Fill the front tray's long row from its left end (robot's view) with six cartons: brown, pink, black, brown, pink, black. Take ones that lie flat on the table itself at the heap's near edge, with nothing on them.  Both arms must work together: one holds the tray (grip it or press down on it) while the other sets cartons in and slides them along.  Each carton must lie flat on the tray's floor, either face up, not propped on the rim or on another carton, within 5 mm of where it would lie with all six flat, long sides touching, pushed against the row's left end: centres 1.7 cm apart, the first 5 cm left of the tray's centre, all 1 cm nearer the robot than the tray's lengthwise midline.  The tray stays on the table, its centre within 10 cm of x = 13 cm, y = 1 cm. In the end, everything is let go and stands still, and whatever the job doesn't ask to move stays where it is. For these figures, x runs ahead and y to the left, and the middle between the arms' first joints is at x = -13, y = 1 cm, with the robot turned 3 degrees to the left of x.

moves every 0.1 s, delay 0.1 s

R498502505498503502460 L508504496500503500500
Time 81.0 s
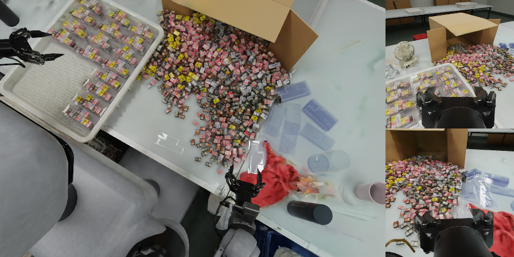C577 R550712270521558579597499474088e480659140 L389672365567558547557500418088e315636243

R496503511497507505460 L516508492500506500500
R489503523495512508460 L531516483499511501500e494481510
R486506530493516511469e569505505 L541521476499514502500e493477515
R479504538493516512480e610497512 L548528470499515502500
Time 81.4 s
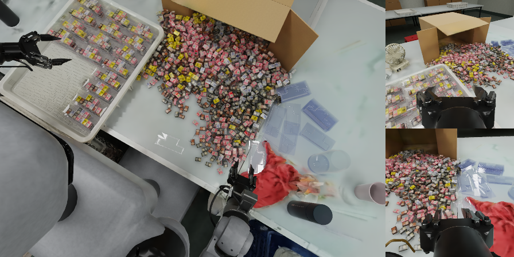C577 R549714277528566570590507457036e489665144 L400677360572558537545501411088e314633247

R476515535488518514491e615519539 L551530468499516501500
R471521537486521517500e598550570 L553532465498516501500
R467524537483522518500e576573598 L553533465499516501500
R464525537481523518500e556581617 L552534462499516501500
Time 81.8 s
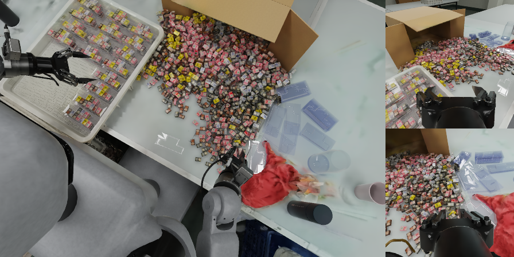C577 R544717289531575559576518437027e518672158 L421690347577560521525502403088e311630259

R461526539480523519500e623513630 L550536460498516501500
R458524540481522519500e657449643 L547537459498516501500
R470528523477523516500e642415642 L545538459499515501500
R483533507474527514500e606407632 L541538458499515501500
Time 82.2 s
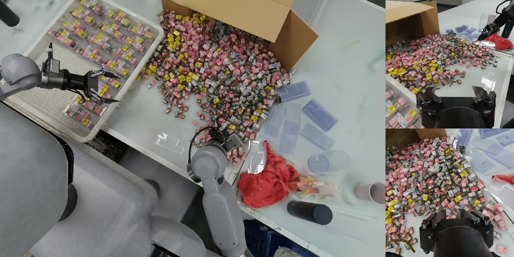C577 R526722307520586547559528424027e545676192 L440705333579561504503502400088e312626283

R494532501474530512500e572417618 L538539457498515502500
R499529500476532510500e544434599 L533541459499514502500
R499524506481529509500e520458578 L530542458499515502500
R494517513488520508500e502486548 L523544457498515503500
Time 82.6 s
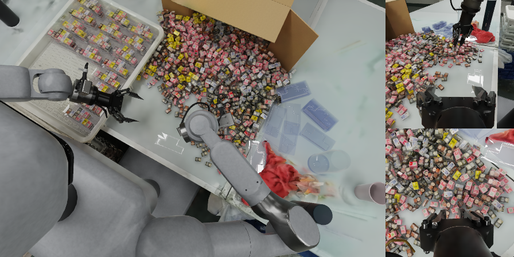C577 R518734310512598513520510403027e564660227 L457722315577562486480502402088e327622319

R484517509491517509500 L520544459499514503500
R484515505493514508500 L515539465499512502500
R485513502494511507500 L511533469499510502500
R491509500496508505500e498501508 L507522482499506501500
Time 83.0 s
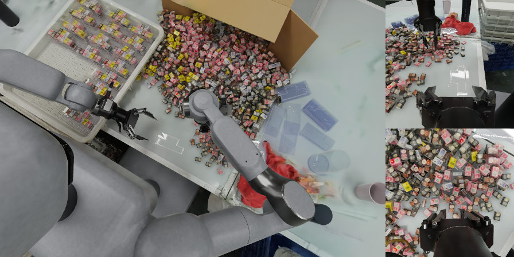C577 R512739311503600502502502400027e563659236 L463736303572564475466501406088e345623340

R495505501498505503500e500498505 L504512488499504500500
R500502501 L501506497e514499509
Le509496506
hold
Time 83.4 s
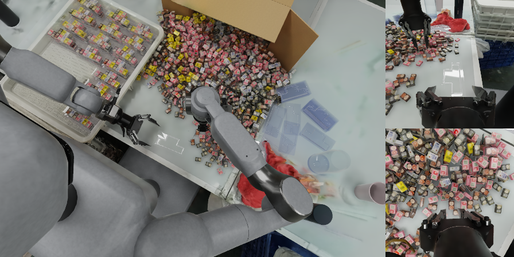C577 R511740312500600501498501400027e562660238 L464739300571564471463500407088e352625345

hold
hold
R500502500 L501502500
R501503500 L502503500
R501503499 L501504499
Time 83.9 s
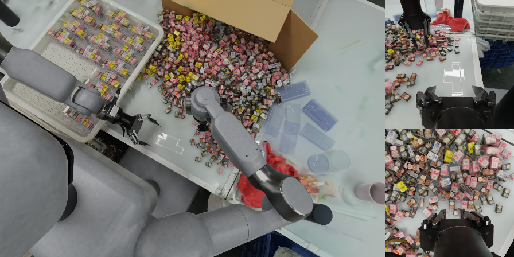C577 R511741312500600501498501400027e562660238 L464739300571564471463500407088e354625346

R501503498 L502504499e513498507
R501504498 L502505499e516497508
R502504499 L500506499
R502504499 L500505500
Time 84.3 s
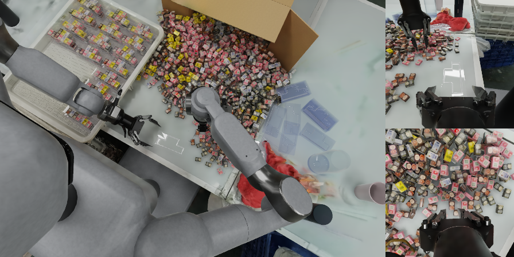C577 R511742312500600501498501400027e562660238 L465741300572564472463500407088e358625348

R502503499 L501505499
R502503498 L502505499e513499506
R502504499500501500500 L502504499e514498507
R502504499 L500505499
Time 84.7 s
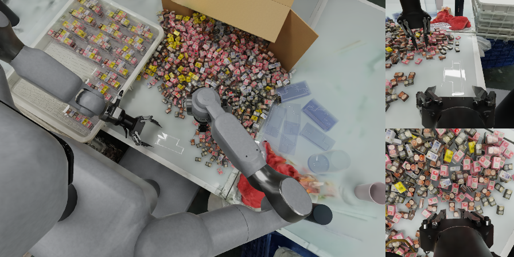C577 R512743312500600501498501400027e562660238 L466743299572564471463500407088e361625350

R502503499 L500505500
R502503499 L501505499
R502504499 L501505499e512500505
R502505499 L501504499e513498505
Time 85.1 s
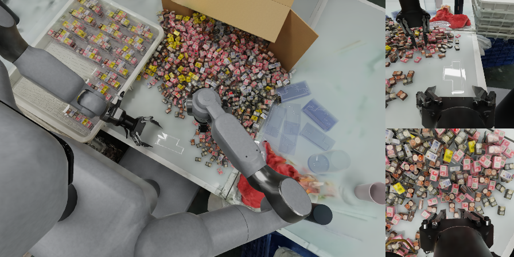C577 R512744312500600501497501400027e562661237 L466745299572564472463500407088e364626351

R502506499 L499506500
R501505499 L499505501
R500505499 L499505500
R500505499 L500505499e511500504
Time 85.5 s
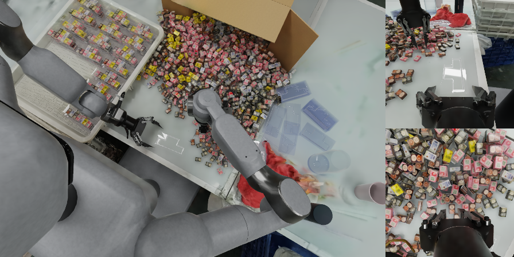C577 R512746312500600501497501400027e562662237 L466747299571564472463500407088e367626352

R500504499 L500503499e512498504
R500504499 L499503499
R500504500 L500504500
R500505499 L500505500
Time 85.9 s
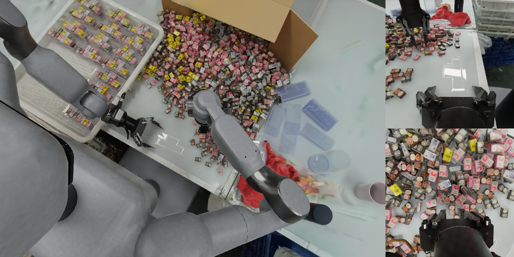C577 R512747312500600501497501400027e561662237 L466748299571564471463500407088e370626353

R500505499 L500505500
R500505499 L500504500e512499504
R500504500 L501503499e514498504
R500504500 L499504499
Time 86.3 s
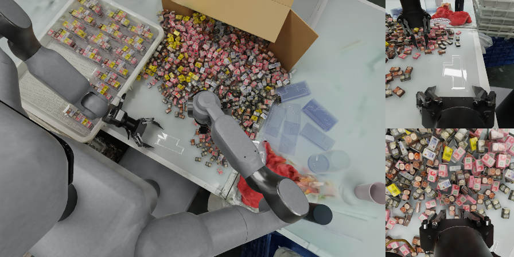C577 R512749311500600501497501400027e561663237 L466749299572563471463500407088e373626354

R500500500 L500500500
hold
R500499500
hold
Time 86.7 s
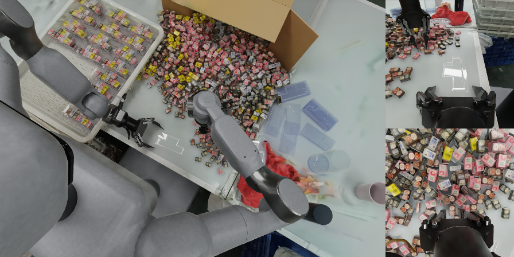C577 R512749312500600501497501400027e561663237 L467749299572564471463500407088e374626354

hold
L499502499
L498503499
L498505499
L500500500
L500500500
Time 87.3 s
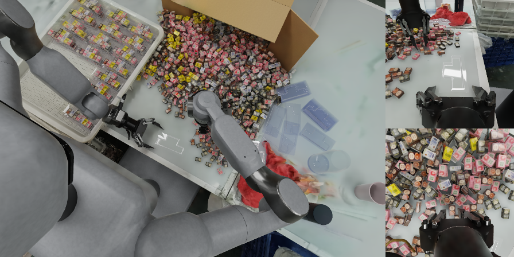C577 R512749312500600501497501400027e561663237 L467749299572563471463500407088e374626354

hold
hold
hold
R500499499 L499498500500500500490
R500498499 L498497501500500500490
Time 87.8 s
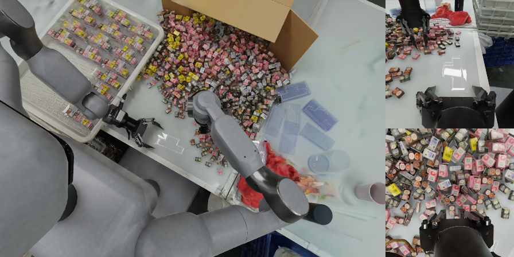C577 R512748311500600501497501400027e561663237 L467749299571564472463500407086e374626354

L498497501500500500493
L499498501
R502500499500501500484 L500499500500500499483
R502499499500501500484 L500499500500500499483
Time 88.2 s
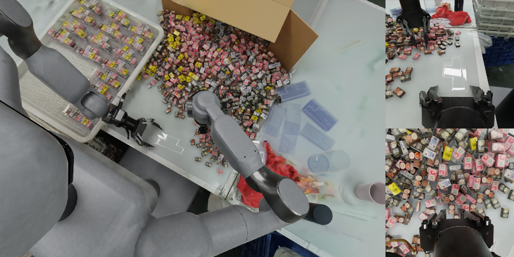C577 R512748311500600501497501400022e561662237 L466748299572564471463500407074e374625354

R500500500500500500489 L500500500500500500488e506498502
Le506497502
hold
hold
